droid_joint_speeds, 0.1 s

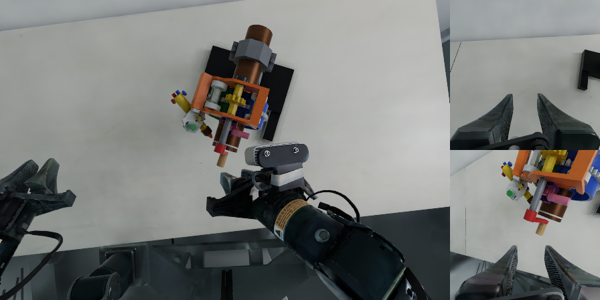R joints 42 84 -79 11 58 41, 256 -30 297, 32 47 -82, 4 -88 -48, 37. L joints 3 57 -50 -3 42 4, 291 316 292, 74 3 -67, 4 -100 -1, 34. Camera 296 -17 696, 2 1 -100, -5 -100 -1

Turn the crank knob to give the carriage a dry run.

[0.00, 0.02, -0.02, 0.00, 0.01, 0.00, 0.64, 0.00, 0.00, 0.00, 0.00, 0.00, 0.00, 0.65]
